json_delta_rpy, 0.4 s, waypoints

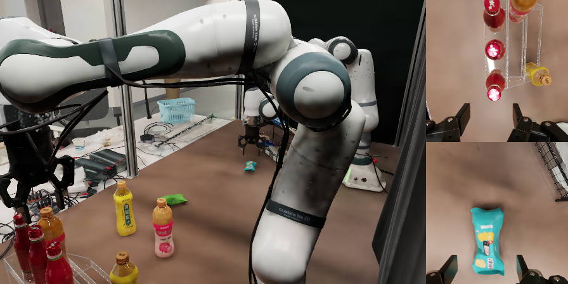R 488 -372 94, -1 0 -100, -94 -33 1, 76. L 397 793 413, -2 0 -100, -15 -99 0, 60. Camera -169 1082 762, 49 -80 -35, -85 -53 0

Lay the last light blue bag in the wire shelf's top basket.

{"right": {"position": {"x": 2.6, "y": 4.9, "z": -69.8}, "rotation": {"roll": 0.1, "pitch": -0.4, "yaw": 0.8}, "grip": 0.86}, "left": {"position": {"x": 0.0, "y": 0.0, "z": -0.1}, "grip": 0.68}}
